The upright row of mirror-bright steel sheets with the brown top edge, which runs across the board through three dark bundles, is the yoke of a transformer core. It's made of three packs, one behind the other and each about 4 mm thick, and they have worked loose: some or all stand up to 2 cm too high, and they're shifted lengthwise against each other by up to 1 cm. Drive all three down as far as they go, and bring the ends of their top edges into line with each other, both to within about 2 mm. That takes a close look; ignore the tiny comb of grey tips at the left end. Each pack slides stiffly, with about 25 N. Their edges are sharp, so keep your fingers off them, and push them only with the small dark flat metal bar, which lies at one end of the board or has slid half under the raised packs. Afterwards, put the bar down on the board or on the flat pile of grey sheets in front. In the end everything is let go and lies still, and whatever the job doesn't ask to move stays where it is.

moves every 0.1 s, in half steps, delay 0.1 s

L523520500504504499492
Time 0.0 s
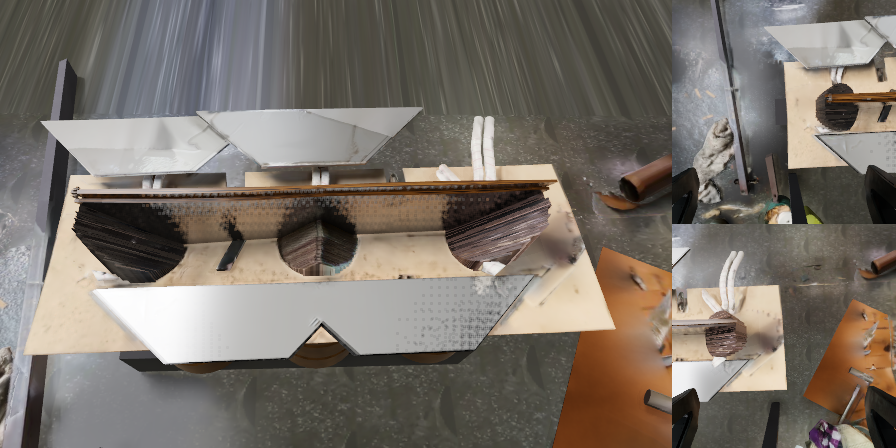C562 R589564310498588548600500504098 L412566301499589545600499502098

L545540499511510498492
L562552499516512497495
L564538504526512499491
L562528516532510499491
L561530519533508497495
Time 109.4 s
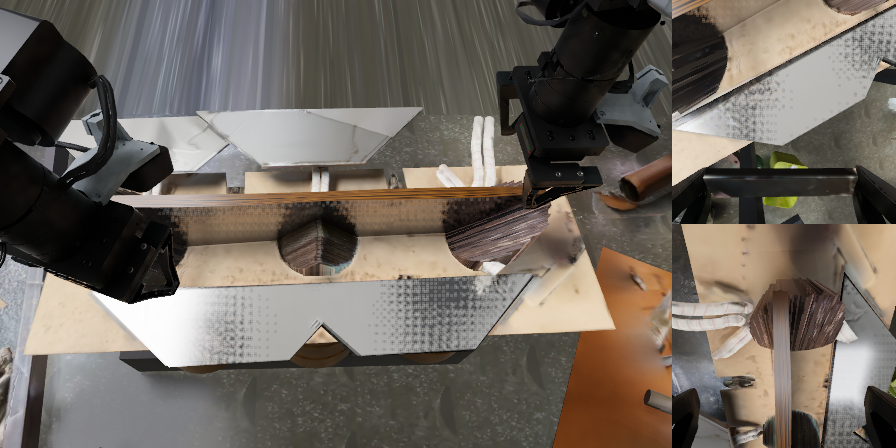C562 R555606326500600498507498400098 L457608291523597502592479466083

L510552508501442539490
L506570519496444530490
L504584525494448523490
L500586530497456520490
L500578530501466515490
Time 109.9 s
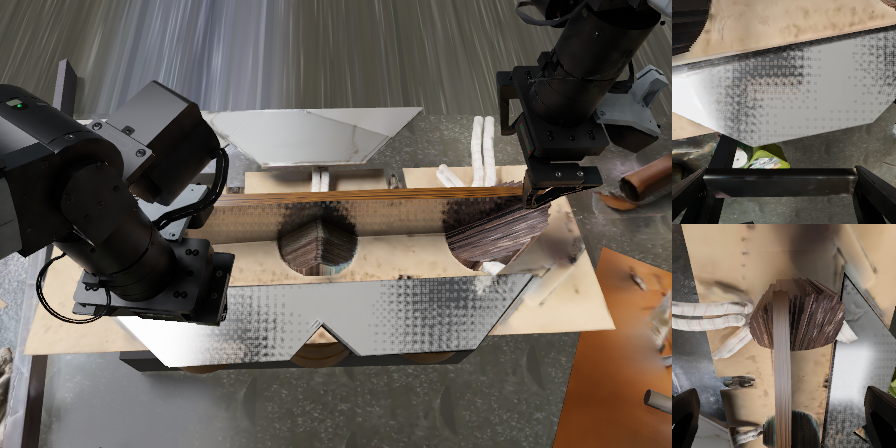C562 R555606326500600498507498400098 L466619286508600497599492493083

L495566532504474514490
L489558532509482512490
L485550531509490512490
L482546528509494512490
L482540528509496512490
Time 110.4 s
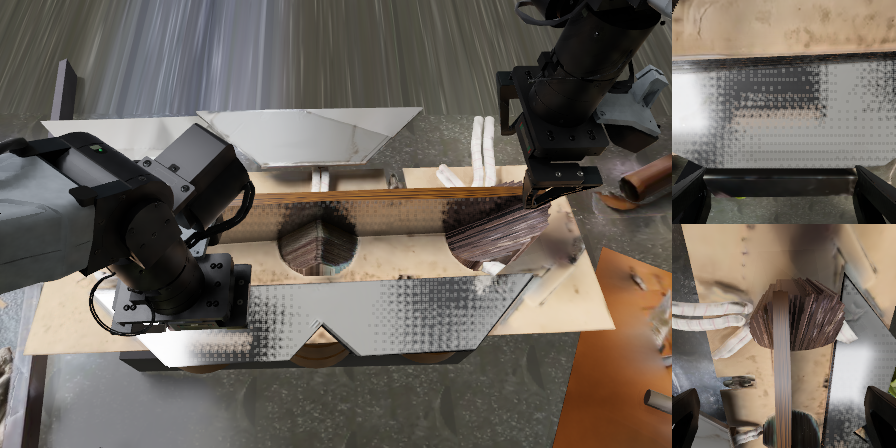C562 R555606326500600498507498400098 L468630287507600496600493504083

L481532525509496512490
L481528525508496513490
L479528522506496513490
L477526522505498515490
L476528519505498515490
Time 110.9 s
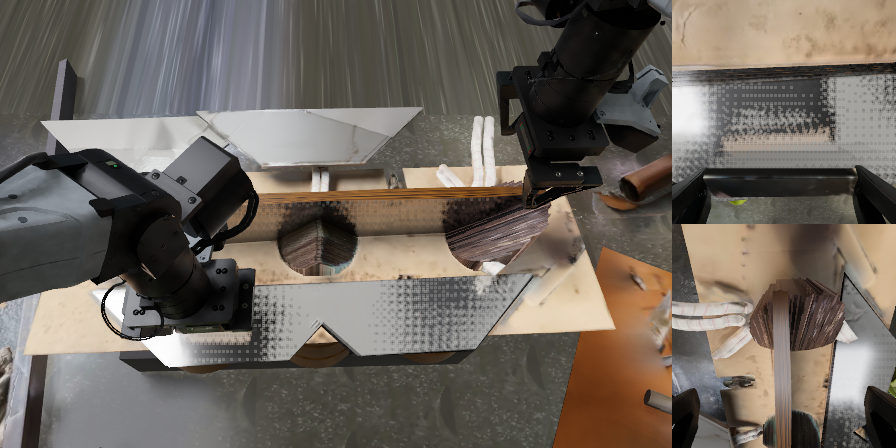C562 R555606326500600498507498400098 L469634288508600497600492505083

L476528521505498515490
L474526519505498515490
L474520519505498515490
L474516519505498515490
L476514521505498515490
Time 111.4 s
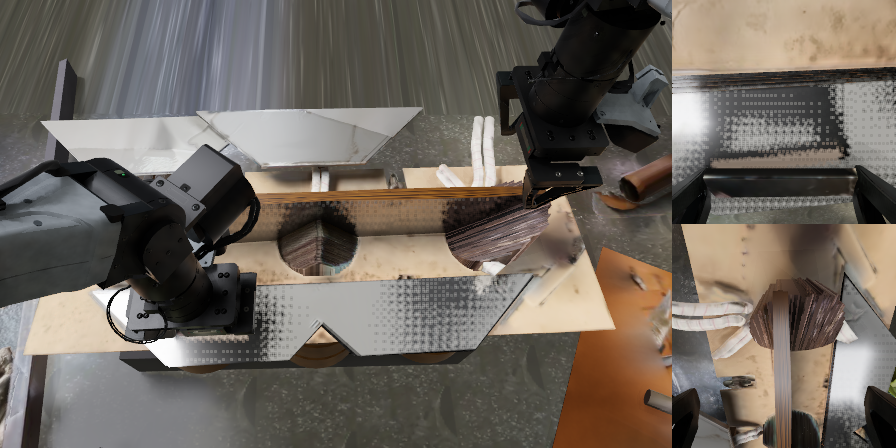C562 R555606326500600498507498400098 L469636288508600497600492505083

L474514519505498515490
L474514519504498514490
L475510517504498512490
L479506516504498512490
L483506513503498510490
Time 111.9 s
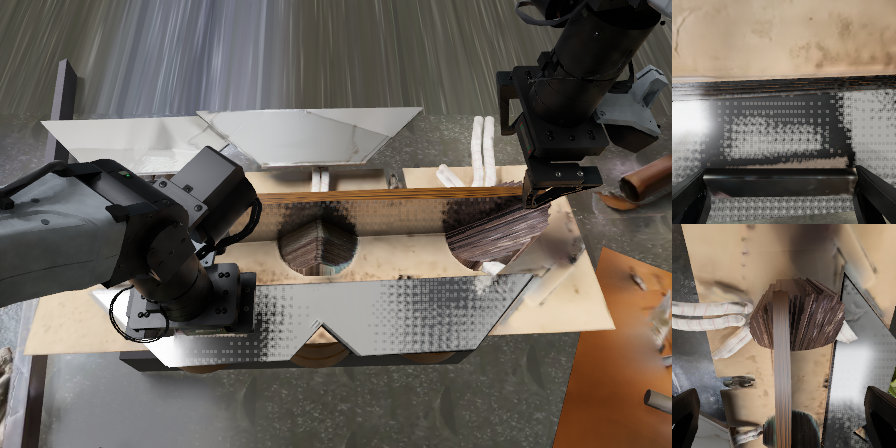C562 R555606326500600498507498400098 L468637288506600497600494505083

L485504512504498508490
L488504511502498505490
L491504507
L494502504
L497502503
